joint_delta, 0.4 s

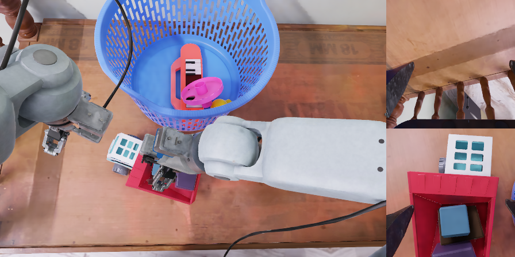R joints -100 -61 82 128 119 -30 -2, 321 66 178, 16 48 -86, 98 -21 6, 101. L joints 70 69 -49 -117 -53 14 63, 379 246 243, 16 22 -96, -92 38 -6, 100. Camera 144 2 865, 35 -5 -93, -1 -100 5

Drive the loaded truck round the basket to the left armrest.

R675696318553228493202501 L579552382488402618452501
